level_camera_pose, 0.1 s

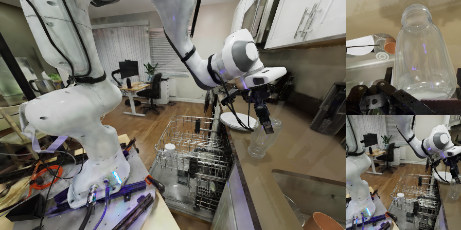R 353 223 340, 43 86 -28, 53 1 85, 83. Camera 357, 0 45 89, 100 0 0
R588556335543586472553501585083

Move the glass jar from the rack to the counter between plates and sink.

R588556335543586472553501585084
